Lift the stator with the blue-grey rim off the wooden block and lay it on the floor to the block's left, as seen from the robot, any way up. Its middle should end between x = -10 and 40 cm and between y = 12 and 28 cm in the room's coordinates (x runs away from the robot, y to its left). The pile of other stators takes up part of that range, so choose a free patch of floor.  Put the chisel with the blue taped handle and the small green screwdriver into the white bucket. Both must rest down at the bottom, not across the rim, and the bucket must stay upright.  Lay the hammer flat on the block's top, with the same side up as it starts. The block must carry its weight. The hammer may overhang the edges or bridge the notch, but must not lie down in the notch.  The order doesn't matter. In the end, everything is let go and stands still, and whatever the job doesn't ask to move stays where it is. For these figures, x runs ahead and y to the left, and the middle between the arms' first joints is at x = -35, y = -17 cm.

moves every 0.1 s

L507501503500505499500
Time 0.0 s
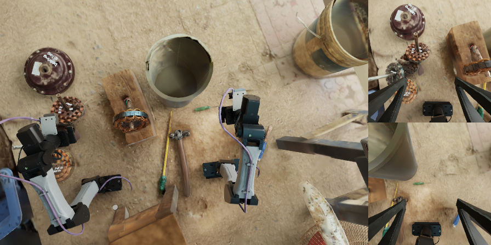C587 R552751281492589544599502514090 L379751258493588546599501512090

L514503505500510497500
L528506510500520494500
L540509514500529491500
L551511518500537488500
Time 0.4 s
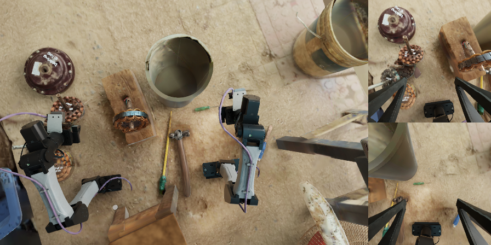C587 R552751281492589544599502514090 L386752261505589546600497495090

L557512519501541487500
L561511518501544486500
L563508517502545485500
L563506517503545484500
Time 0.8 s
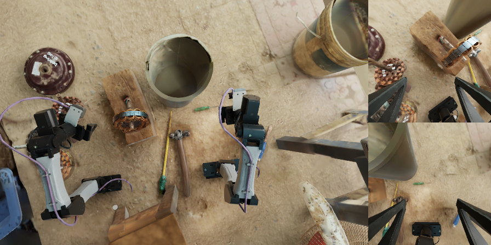C587 R552751281492589544599502514090 L402758267533588535588485456090

L563502516504545483500
L563500514504545483500
L562499512503545483500
L555498509502540484500
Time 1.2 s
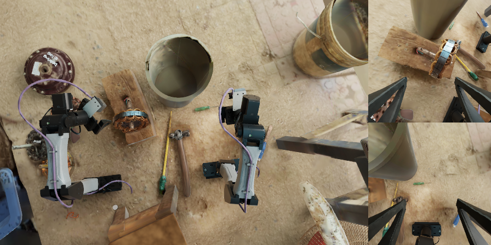C587 R552751281492589544599502514090 L420762275555582517559477422090

L549497505501535484500
L537495498500527486500
L529493495500521488500
L521492492499515490500
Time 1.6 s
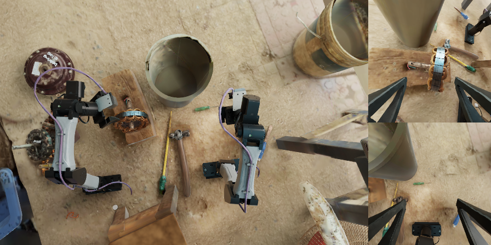C587 R552751281492589544599502514090 L429764278564577502534474410090

L516492492498511491500
L512492491497507493500
L509493492497504493500
L508492492497503494500
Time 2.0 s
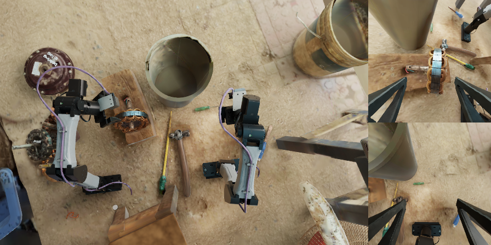C587 R552751281492589544599502514090 L431764277565576499528475407090

L508492493497502494500
L507493493497502494500
L506494494497501495500
L504496496497501497500
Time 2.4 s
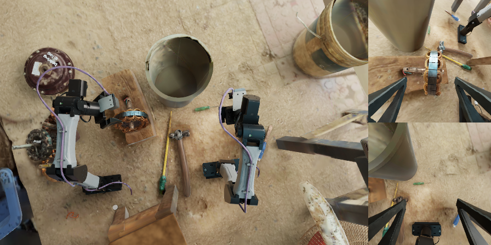C587 R552751281492589544599502514090 L433762276568573496525472408090

L503498498
hold
hold
hold
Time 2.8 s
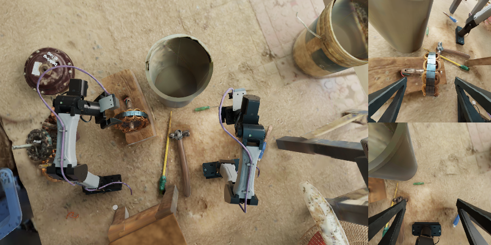C587 R552751281492589544599502514090 L433762276569572495525470408090

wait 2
L503511497498504501500
L507520493496508501500
L513534489495510501500
L517544486494509502500
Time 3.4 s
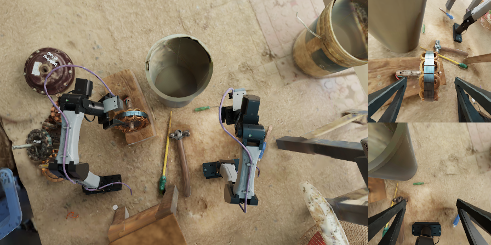C587 R552751281492589544599502514090 L436768273568572487518466408090

L515540489497506501500
L511531497502502501500
L506519502505499501500
L504511503506498501500
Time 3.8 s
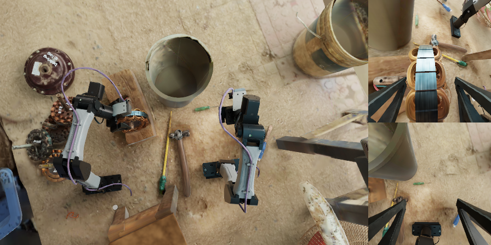C587 R552751281492589544599502514090 L441779269567571480514461409090

L502503503506498501500
L502498502506498500500
L501496501505498500500
L499495500504498501500
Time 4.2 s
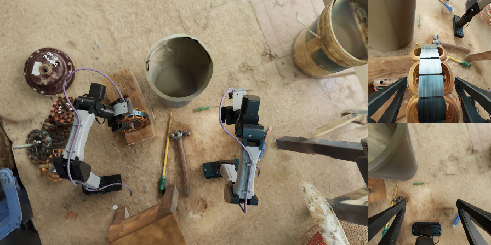C587 R552751281492589544599502514090 L441781270567572482515464408090

L499494500503499501500
L499493499503499501500
L499493499503499501500
L499494499
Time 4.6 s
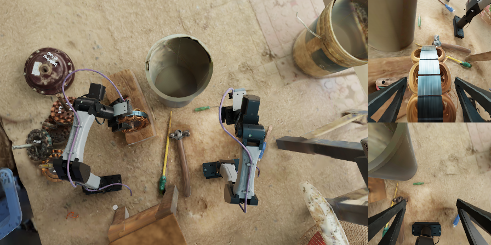C587 R552751281492589544599502514090 L441780270568572484515465407090

L499497499
L499502499
L499504500
L499503500
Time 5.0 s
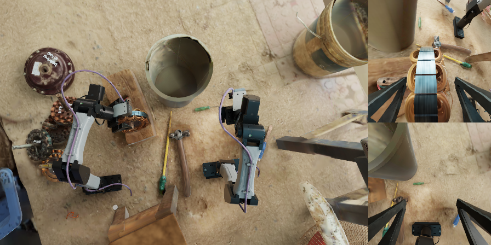C587 R552751281492589544599502514090 L441779270568572485516466407090

L499502501
L499502501
L499502501
L499501501
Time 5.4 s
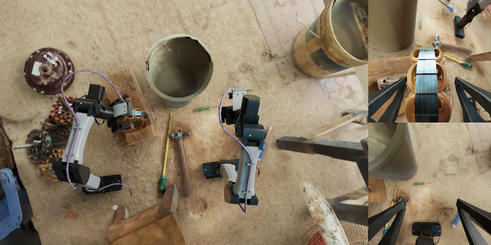C587 R552751281492589544599502514090 L441779270567573485516466407090

L499501500500500500460
L500501501500500500460
L500501500500500500460
L500501500500500500460
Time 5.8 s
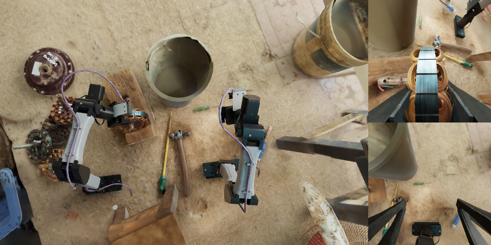C587 R552751281492589544599502514090 L441779270567573486516467407037

L500500500500500500460
L500500498498500499469
L500500498498500499468
L500500498498500499468
L501491498
L501482498
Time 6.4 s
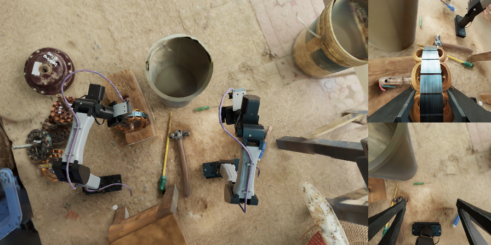C587 R552751281492589544599502514090 L441779270567573486516467407033

L501467498
L501452497
L502440496502497497490
L503429495506495493490
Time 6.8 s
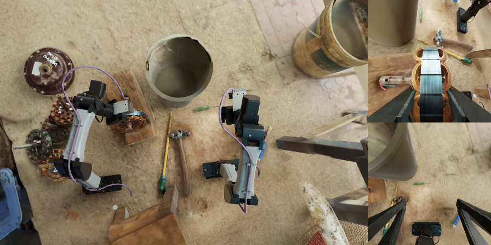C587 R552751281492589544599502514090 L439777271559579482518466408032

L508429494508494488490
L512430494508494485490
L513435492507495484490
L514438491507496484490
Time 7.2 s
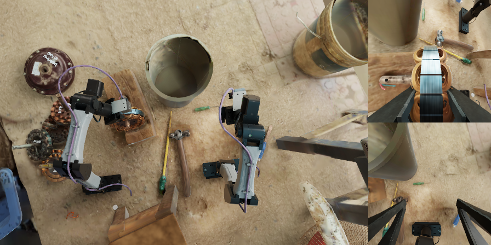C587 R552751281492589544599502514090 L438773272557581485521467408032

L514441491508497484490
L514442491508497484490
L514443491508497484490
L514443491508497484490
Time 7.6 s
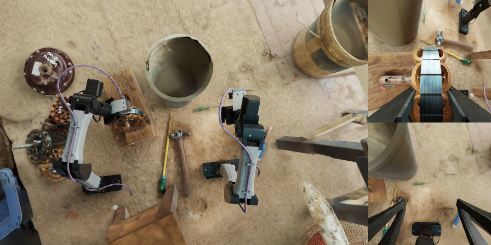C587 R552751281492589544599502514090 L438772272557581485522467408032

L514444491508498484490
L515450491507499484490
L516461491504500485490
L517475491500500485490
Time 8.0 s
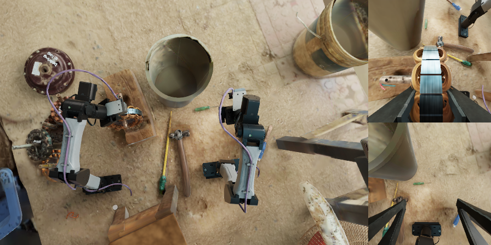C587 R552751281492589544599502514090 L437761271560580494523475406032

L517487494497501487490
L515493498497501488490
L513495502499501490490
L512496503500501491490
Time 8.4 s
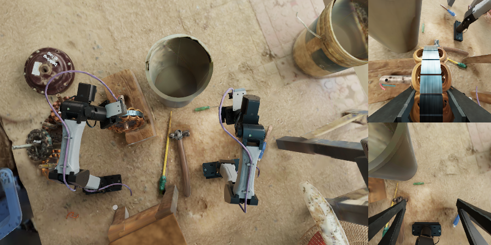C587 R552751281492589544599502514090 L439759270563577492522472407032

L510498503500501493490
L509499503500501494490
L508499504500501494490
L507499504500501494490
L500496502499496493490
L493493500499491493490
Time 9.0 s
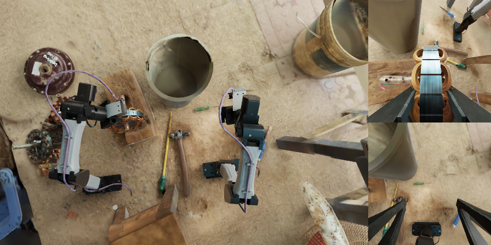C587 R552751281492589544599502514090 L439760270565576492523470407032

L480487495498482492490
L467476491499474492490
L459466486499469491490
L458461484499466490490
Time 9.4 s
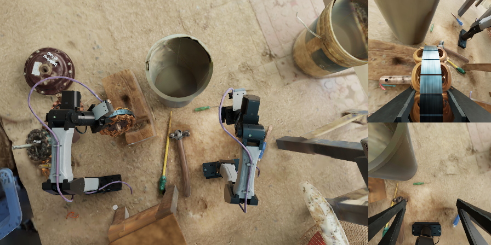C587 R552751281492589544599502514090 L426759267566575506546466418032

L460468484497466489490
L461476485496466488490
L462487488495466487490
L461494491496466488490
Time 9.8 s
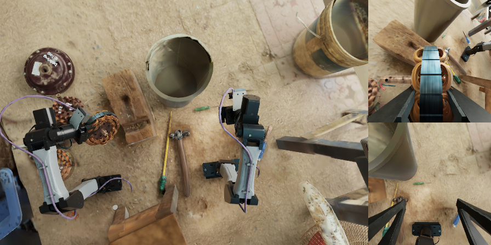C587 R552751281492589544599502514090 L410755260563573526571459443032

L463504494498466488490
L464510498500466488490
L467523503502466488490
L469532508504466488490
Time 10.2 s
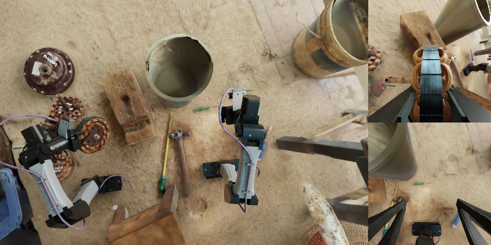C587 R552751281492589544599502514090 L398764254554573542584451477032

L475542514506471489490
L478546519508475490490
L482540524511484494490
L484533528513491497490
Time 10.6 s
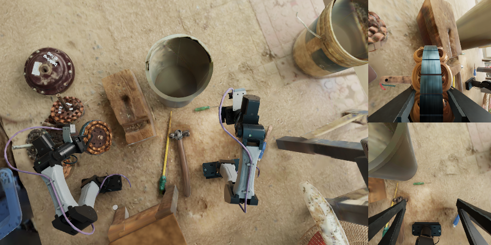C587 R552751281492589544599502514090 L394785251549572550582443502032

L485520530515496500490
L485515530515498501490
L485511529514499500490
L485510526513500499490
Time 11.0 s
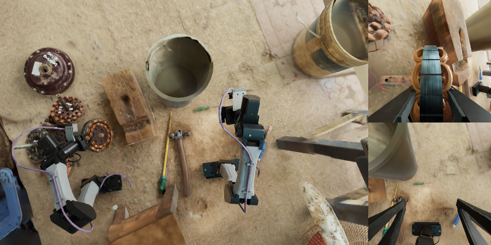C587 R552751281492589544599502514090 L392793253546571553583444502032

L486505525512500499490
L488502524512501499490
L489499523512502499490
L490499522512502499490
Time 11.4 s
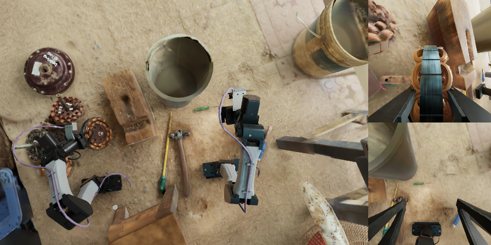C587 R552751281492589544599502514090 L389798255545571553583445503032

L491500521512502499490
L492500520511502499490
L493500519511502498490
L493501518511501498490
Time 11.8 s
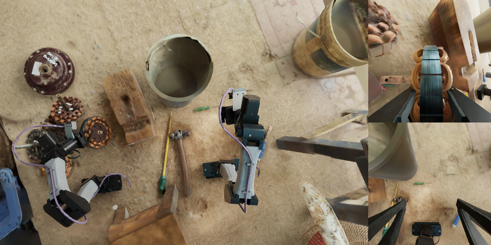C587 R552751281492589544599502514090 L388800256546570555583444502032

L492504518510501499490
L491507517509501500490
L492507515508501500490
L492507512506501501490
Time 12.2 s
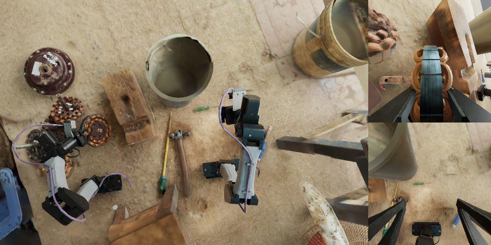C587 R552751281492589544599502514090 L388800259548566558582443498032

L493507509504500501490
L494507508503500501490
L494507508503500501490
L493507508503500501490
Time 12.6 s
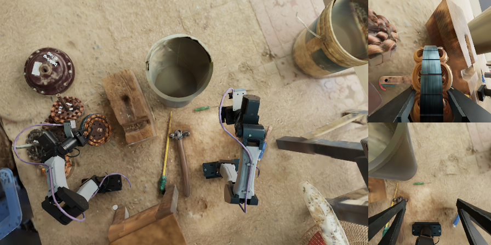C587 R552751281492589544599502514090 L387800259548565559582443496032

L494507507
L495507504
L496507501
L496507499498498502490
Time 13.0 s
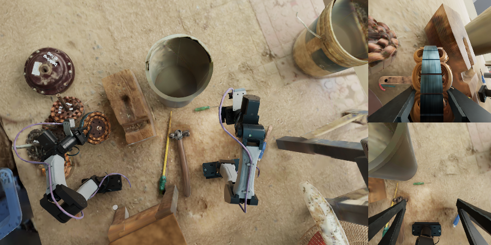C587 R552751281492589544599502514090 L387800261549562561581442493032

L497507498497498502490
L497507497497499502490
L498507496497499502490
L498507496497499502490
L498507496497499502490
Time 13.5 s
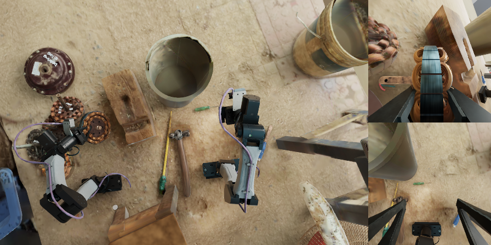C587 R552751281492589544599502514090 L387800262549562561581442493032

L498506496497499501540
L498506496497499501540
L498507496496499502540
L499509494494499502520
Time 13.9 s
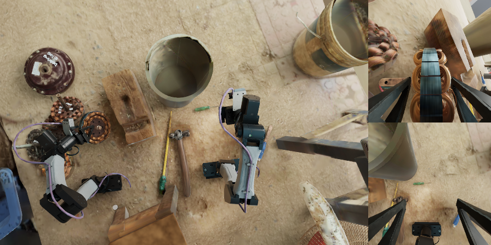C587 R552751281492589544599502514090 L386799263549560563581442492079

L499509494494499502515
L499509494494499502506
L499507495495499501500
L500505496497500501500
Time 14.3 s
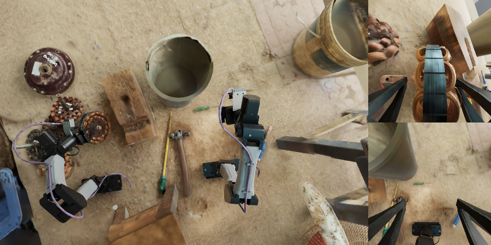C587 R552751281492589544599502514090 L386801261548563561582442495089

L500503498
L494494496
L487485494
L479467489
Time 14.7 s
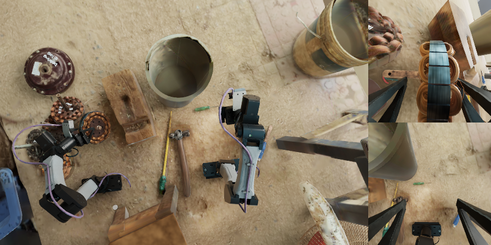C587 R552751281492589544599502514090 L384800259547565559582442498089

L475451485503501500500
L490447479502502502500
L510448472500502503500
L540457469497501506500
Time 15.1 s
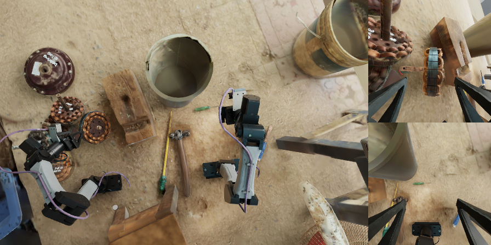C587 R552751281492589544599502514090 L378787254543567561585447499089

L555464468494498510500
L566480473492496511475
L566495475490491509475
L555506482489488506486
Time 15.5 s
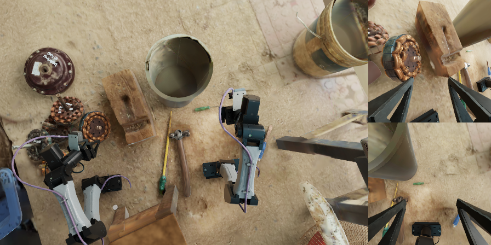C587 R552751281492589544599502514090 L403779244538575555591459493065

L542507490491484506500
L533506499494481507500
L531505503496480507500
L535503506499479507500
